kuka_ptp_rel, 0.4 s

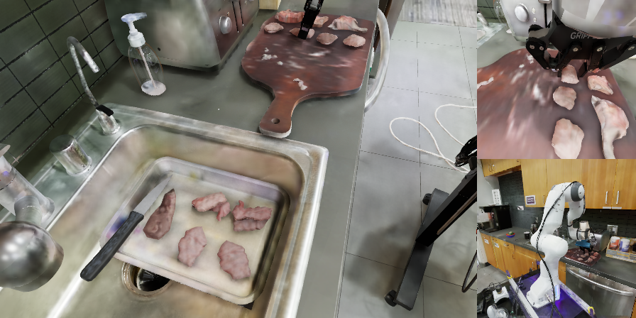R joints 10 16 2 -139 -16 169 10, 534 126 40, 24 2 -97, 27 -96 5, 49. Camera 252 797 422, 39 -49 -78, -83 -56 -7

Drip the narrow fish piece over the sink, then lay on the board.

PTP_REL {A1 -1.50, A2 -6.08, A3 3.93, A4 0.11, A5 3.88, A6 -6.64, A7 -3.18}
GRIP(49.3)
